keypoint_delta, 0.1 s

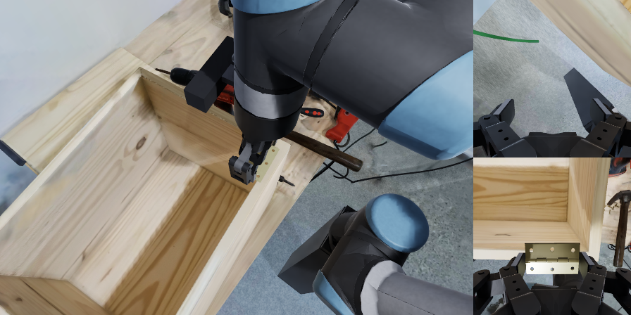R 37 407 201, 1 100 -1, 49 0 87, 61. L -317 487 -142, 1 100 -2, 98 -1 18, 85. Camera 799, 1 90 44, 100 -1 0

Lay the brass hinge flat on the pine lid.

R499499502505501510495501492 L500500500
